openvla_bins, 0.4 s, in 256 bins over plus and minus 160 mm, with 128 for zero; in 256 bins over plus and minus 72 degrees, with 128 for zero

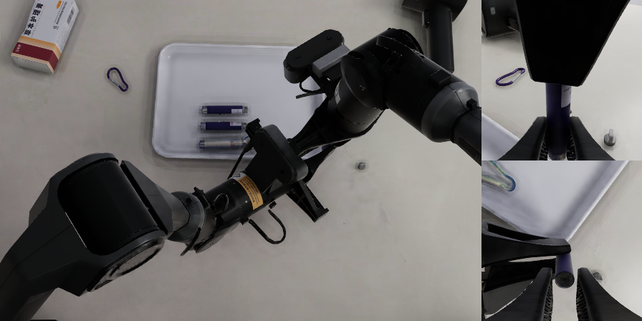R 126 -43 802, -8 23 97, 83 -52 19, 15. L 117 -20 854, 79 -45 41, 57 78 -26, 11. Camera 856, 1 -33 -94

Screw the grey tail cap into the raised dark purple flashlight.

152 157 116 128 127 120 38 121 119 131 132 126 126 18
